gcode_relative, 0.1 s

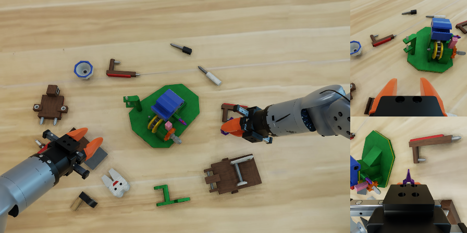R 315 -138 54, 12 56 -82, -29 -77 -57, 22. L 302 163 137, 59 -47 -66, -61 -79 0, 31. Camera 138 1 756, 30 -2 -95, -8 -100 0

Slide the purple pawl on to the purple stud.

T1 G91 G1 X-0.6 Y3.9 Z1.7 A0.0 B-3.4 C2.2 S8.6
T2 G91 G1 X0.0 Y0.0 Z0.0 A0.0 B0.0 C0.0 S31.9
